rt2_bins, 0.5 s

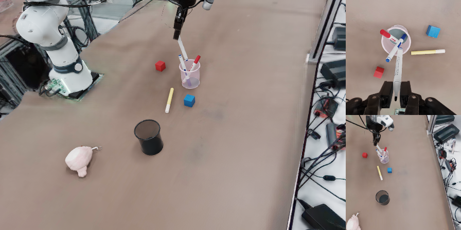R 475 167 252, -30 -7 -95, 22 -97 0, 12. Camera 883 -596 744, -37 57 -74, 90 43 -12

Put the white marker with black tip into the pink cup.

0 129 126 125 128 129 152 254
